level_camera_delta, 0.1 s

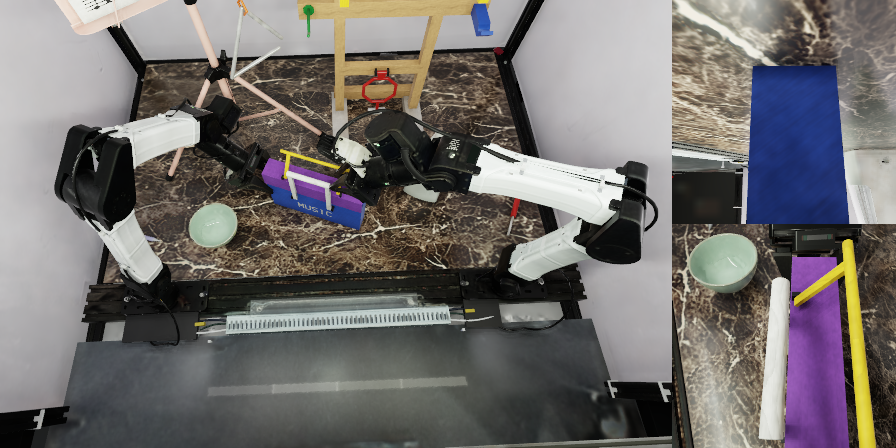R -2 643 360, -72 66 21, 31 4 95, 27. L -163 795 442, 71 66 -24, 32 -1 95, 41. Camera 878, -1 92 38, 100 1 0

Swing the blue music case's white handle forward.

R484492502506502503501 L498501500499500502459
